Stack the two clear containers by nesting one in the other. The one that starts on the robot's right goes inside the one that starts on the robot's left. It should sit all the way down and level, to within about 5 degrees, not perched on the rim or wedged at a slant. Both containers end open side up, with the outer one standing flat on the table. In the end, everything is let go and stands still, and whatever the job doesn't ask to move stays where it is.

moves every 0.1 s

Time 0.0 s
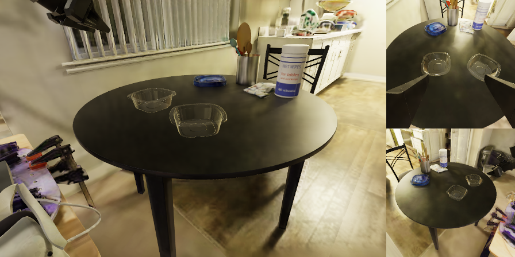C528 R438502395555560558572501431087

R505502501500501501500
R519508502500505502500
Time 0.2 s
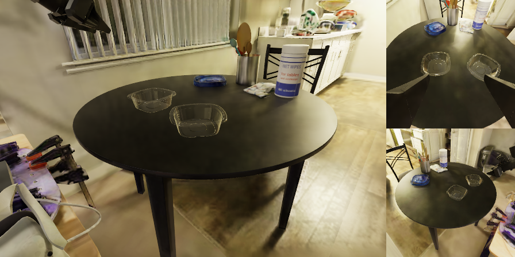C528 R438502395555561558572502430086

R537517503500510504500
R555526501501515506500
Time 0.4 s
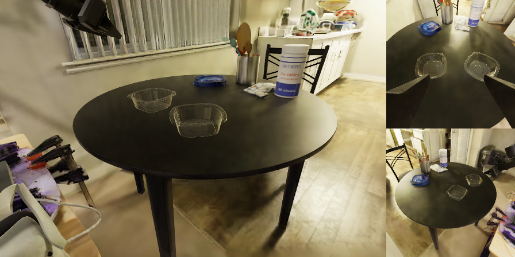C528 R445505396556562555567504426086

R568537497501518507500
R577547489502520508500
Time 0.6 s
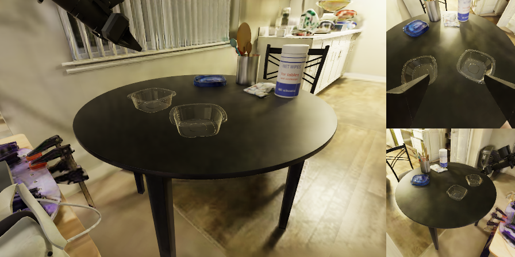C528 R458512395559565548557507418086

R580555480502522509500
R578561472503522509500
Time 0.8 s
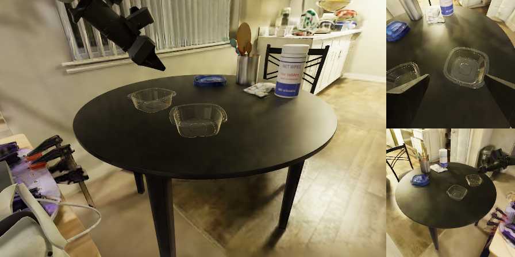C528 R475524391562568539544512411086

R571564465503521508500
R561562462503519506500
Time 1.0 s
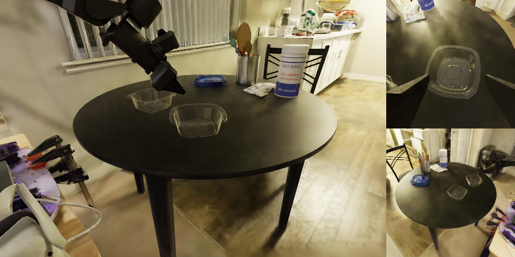C528 R492541382563572529525516405086

R549556462502517505500
R534543469502513504500
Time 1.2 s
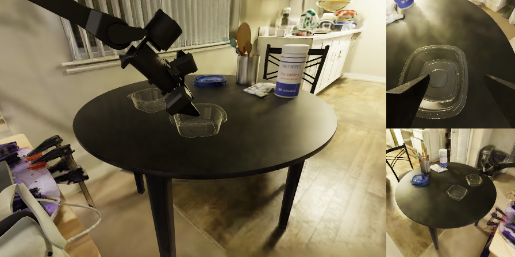C528 R499550376563574524516518403086

R519526481501508503500
R508510492501503501500
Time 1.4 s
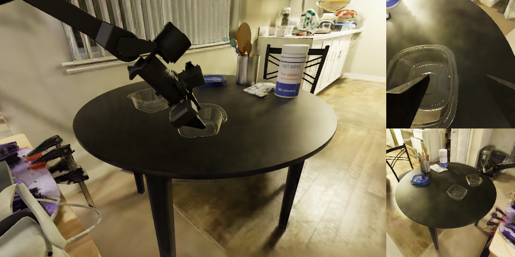C528 R504556371563575520509519402086

R502501499
hold
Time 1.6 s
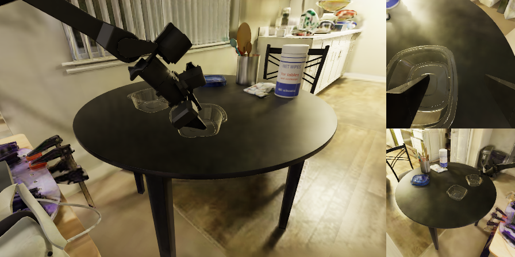C528 R504557371563575520509519402086

hold
hold
R500502502500500500470
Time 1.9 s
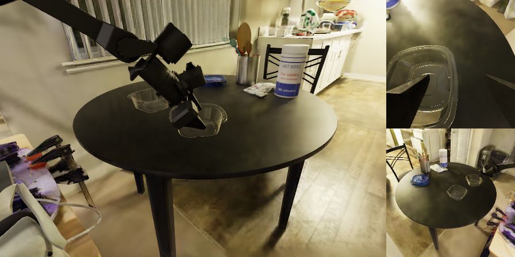C528 R504557371563575520509519402080

R500505502500500500470
R500506502500499500483
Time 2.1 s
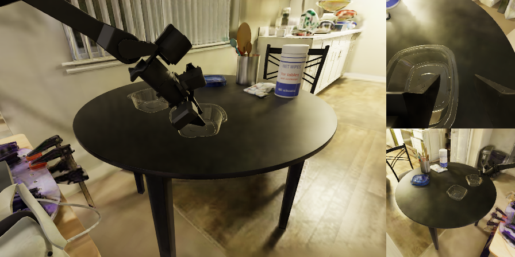C528 R504558372563575521509519402053

R499505501
R500504500499500500484
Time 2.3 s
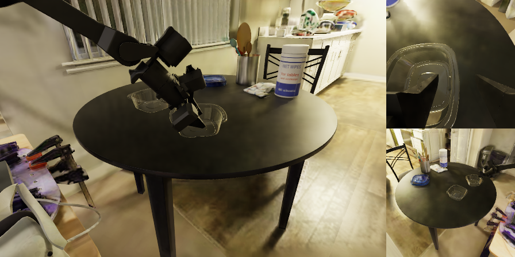C528 R504558372563575521509520402050

R501504501500500500481
R501505501
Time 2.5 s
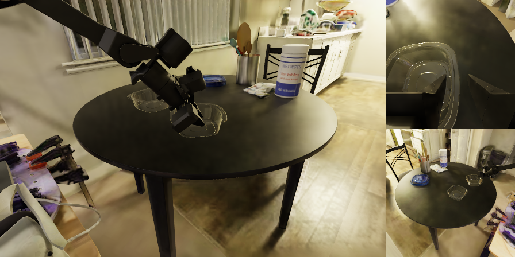C528 R504559372562575521509519402033

R500504501500500499505
R500504501
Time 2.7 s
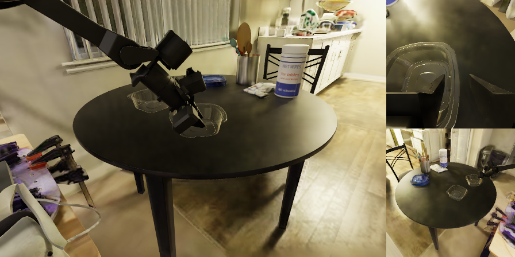C528 R504560372563575521510520402037

R501504500500500500489
R501504500500500500489
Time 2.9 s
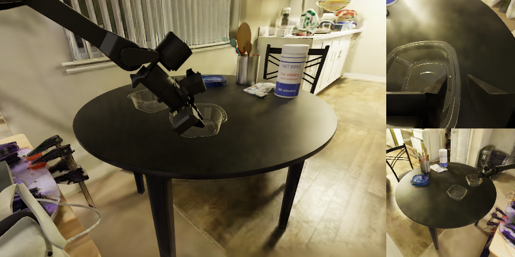C528 R504561372563575521510519402025

R501505501
R501504501500500500505
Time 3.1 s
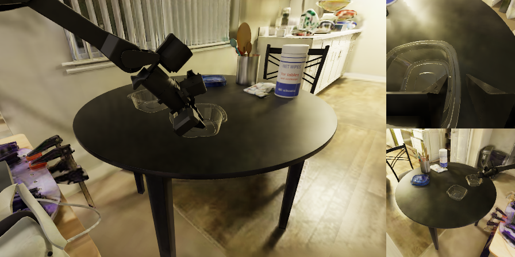C528 R504562372563575521510519402027

R501504501
R501504501
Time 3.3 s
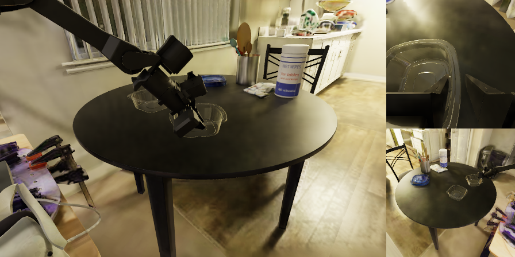C528 R504563373563575521510519402025

R501504501
R501502500499500500475
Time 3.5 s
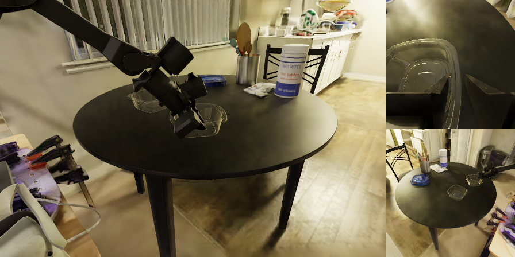C528 R505563373563575521510519402020

R500500500499500500475
R500500501500500500487
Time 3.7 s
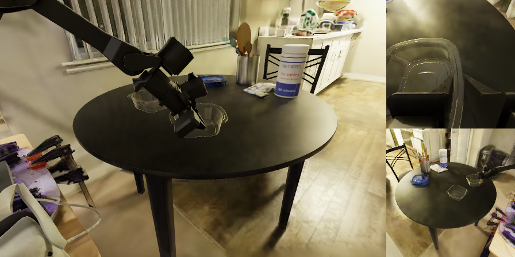C528 R505563373563575521510519402013

R500500500500500500488
R500500500500500500488
R500500500500500500488
R499493501
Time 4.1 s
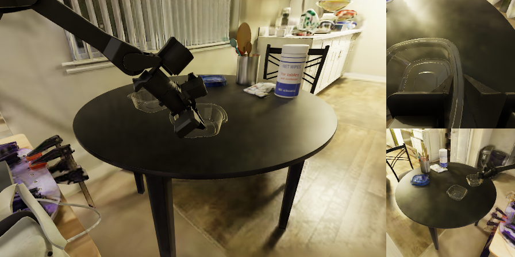C528 R505563373563575521510519402013

R498484501
R495470505
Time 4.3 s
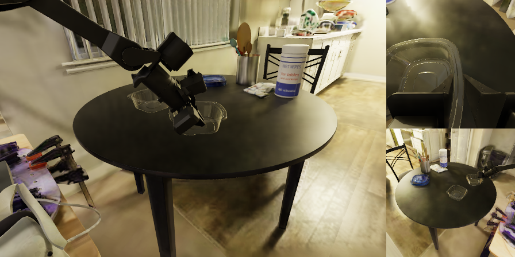C528 R504559373562575521510519402013

R491461509
R484458517
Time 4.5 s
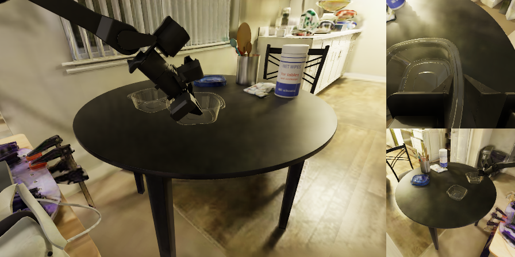C528 R503553375563575521510519402013

R480458521
R487475514
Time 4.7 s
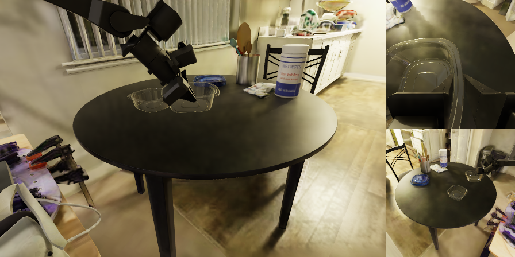C528 R499545379563575521510519402013

R496491505
R501501498
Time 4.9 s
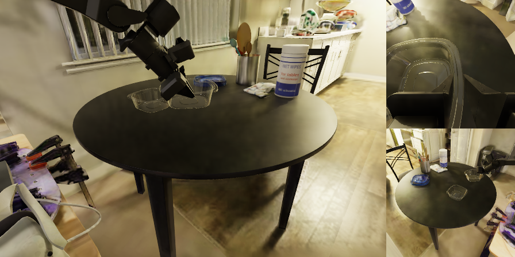C528 R498543381563575521510519402013

hold
hold
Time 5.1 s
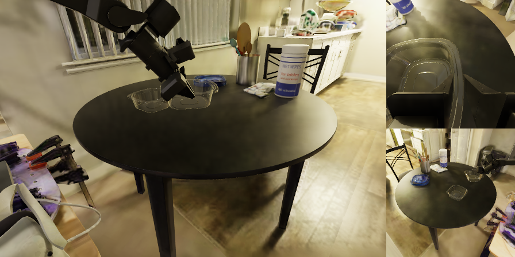C528 R498543380563575521510519402013

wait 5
R496501518500493501490
R482502562500477501490
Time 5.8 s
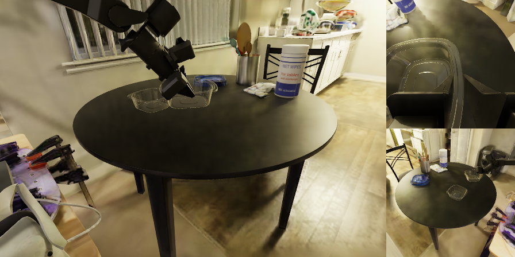C528 R497543385561575525516519403013

R459504609499459500490
R438506631500449499490
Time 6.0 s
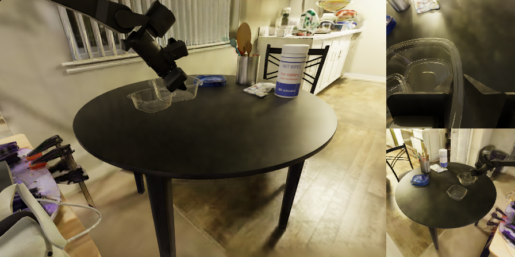C528 R487544410550575542545519413013

R429505619500451499490
R445503578500466499490
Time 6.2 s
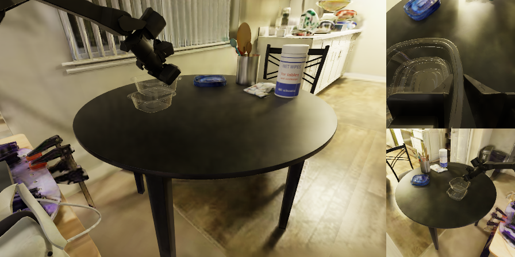C528 R473545432534575557571519432013

R475501531501486499490
R496501505
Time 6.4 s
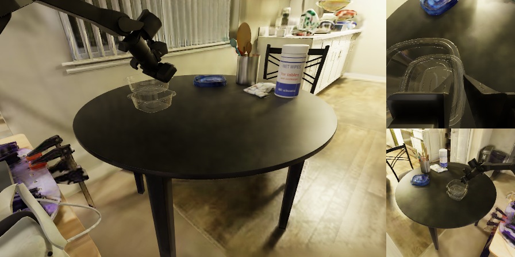C528 R469546437530575559576519438013

R502501498
hold
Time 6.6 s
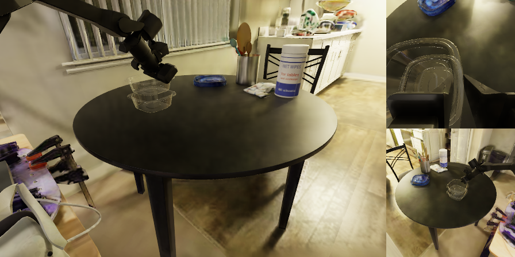C528 R470546436531575559575519437013

hold
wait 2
R500506499
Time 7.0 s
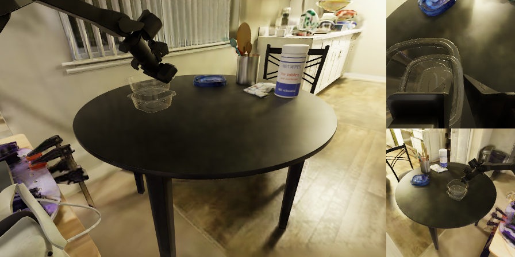C528 R470546436531575559575519437013

R501510499499500499490
R501509499
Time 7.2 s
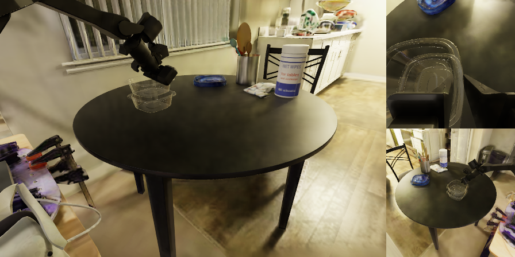C528 R470548436531575559575519437013

R501508499
R500509500
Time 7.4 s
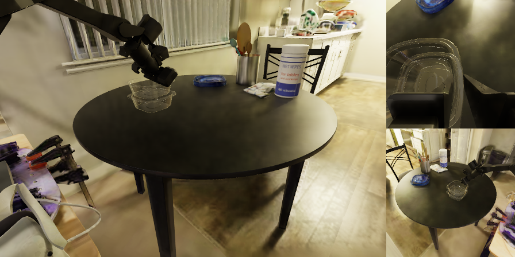C528 R470549436532575558575518436013

R500510500
R500509500
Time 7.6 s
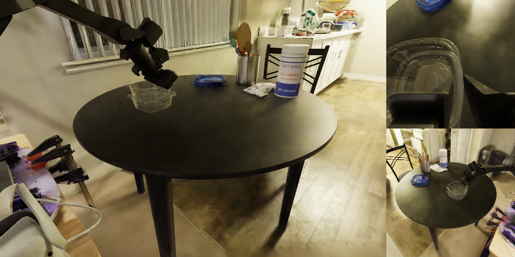C528 R470551435532575558575518436013

R500508500
R500507500
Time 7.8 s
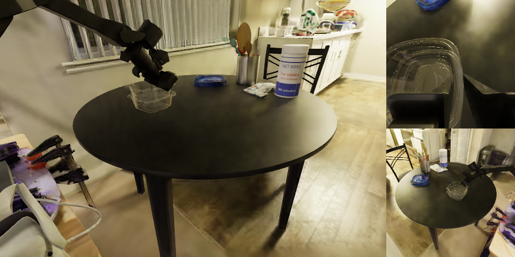C528 R470553435532575558575518436013

R500507500
R500506500
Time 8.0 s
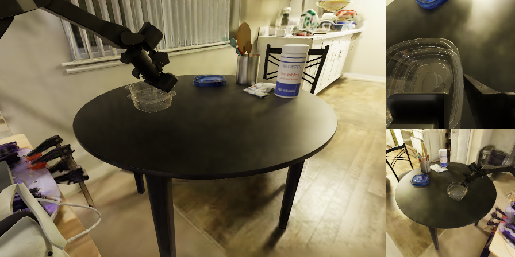C528 R470554435532575558575518436013

R500505501
R500505501
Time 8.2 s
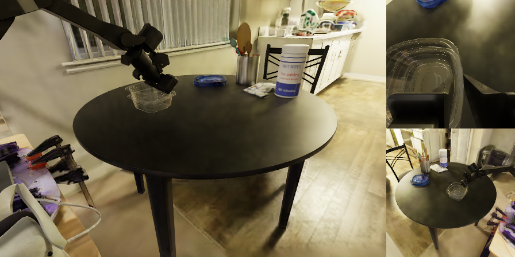C528 R470555436532575558575518436013

R501505500
R501505500
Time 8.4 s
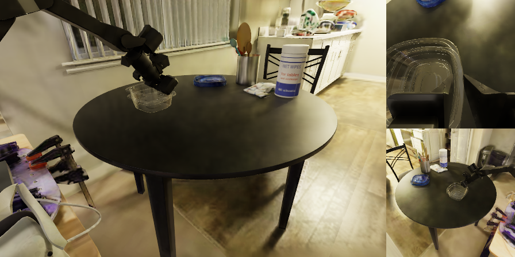C528 R470556436532575558575518436013

R501505500
R500505500
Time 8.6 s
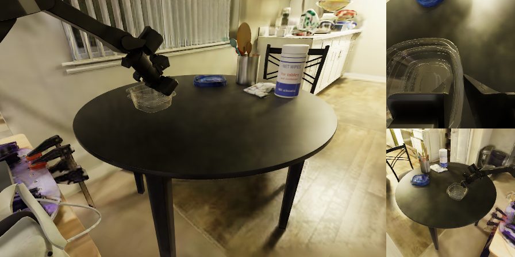C528 R470557436532575558575518436013

R500505500
R500505500
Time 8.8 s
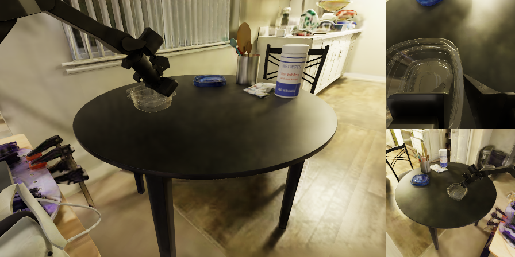C528 R470558436532575558575518436013

R500506500
R500504500
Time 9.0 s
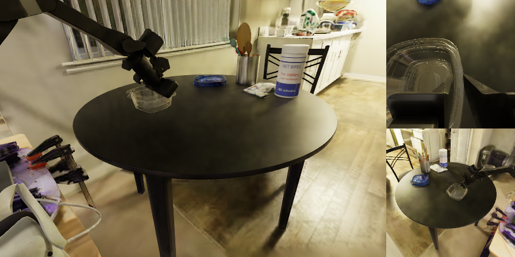C528 R470559436532575558575518436013

R500504500
hold
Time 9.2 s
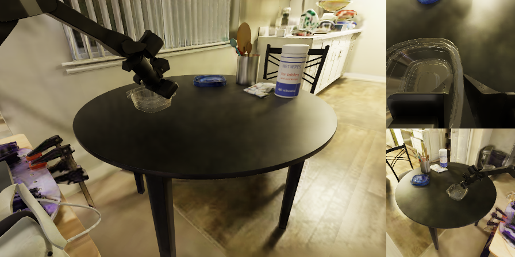C528 R470559436532575558575518436013

hold
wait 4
R500499500500500500522
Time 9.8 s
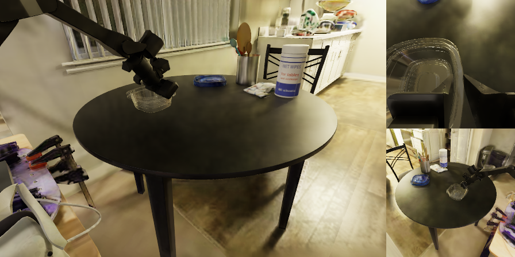C528 R470559436532575558575518436013

R500499500500500500522
R500498500500500500530
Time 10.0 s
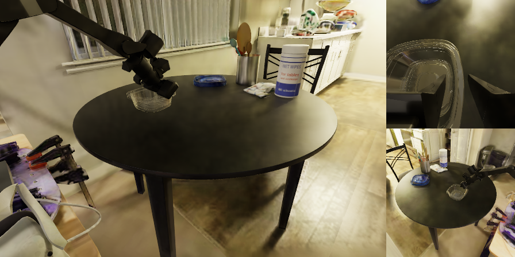C528 R470559436532575558575518436036

R501495500501500499510
R500485496500500500518
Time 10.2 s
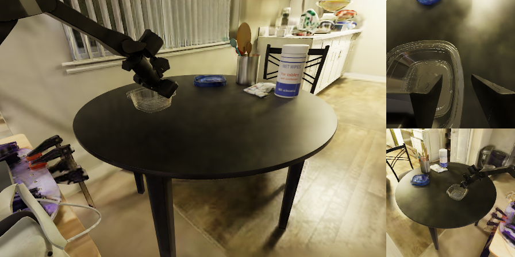C528 R470558436532574559575518437047

R499474493500501500511
R496463488500500500510
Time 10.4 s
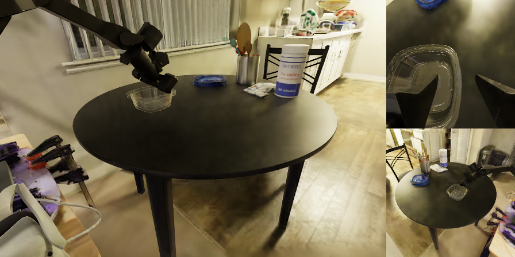C528 R470552434532574559575518436058

R493459484
R491465483
